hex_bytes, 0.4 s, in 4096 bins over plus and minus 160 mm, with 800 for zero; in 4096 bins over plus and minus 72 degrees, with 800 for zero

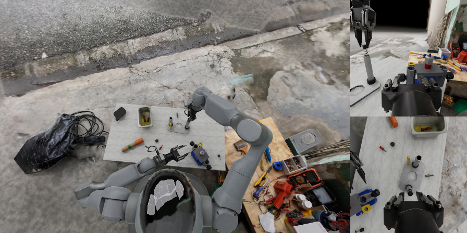R 108 1135 467, -15 99 -2, -10 0 100, 34. L 99 1201 272, 83 35 43, 48 -5 -88, 50. Camera 1553, 1 92 39, 100 -1 0

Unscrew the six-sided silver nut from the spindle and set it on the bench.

7FF8067FD800800800A6687998185D73C84C85C7C2
